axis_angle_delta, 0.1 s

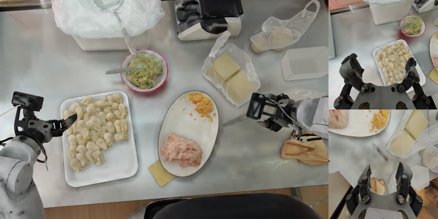R 422 -287 166, 34 33 -88, 90 -37 22, 73. L 462 342 201, 79 -23 -57, -28 -96 1, 120. Camera 191 38 1005, 30 -2 -95, -8 -100 0

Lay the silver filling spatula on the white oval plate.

right position: 0.0 1.6 -2.9; rotation: -0.48 0.19 0.86 15.7; gripper: 5.2
